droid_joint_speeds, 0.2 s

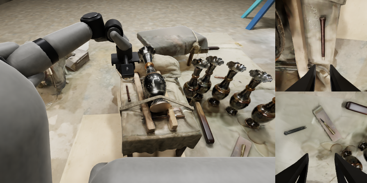R joints -32 137 -56 -134 -6 -20 -37, 247 -417 343, 5 2 -100, 97 23 5, 40. L joints -53 39 -41 -94 -20 -46 -97, 509 106 370, 0 -1 -100, -15 99 -1, 21. Torso joints 15. Base. Camera 63 61 732, 70 0 -71, 0 -100 0

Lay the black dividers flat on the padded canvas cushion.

[0.29, -0.17, -0.41, 0.33, 0.44, 0.67, 0.25, 0.52, 0.00, 0.00, 0.00, 0.00, 0.00, 0.00, 0.00, 0.76, 0.000, 0.000, 0.000, 0.00]
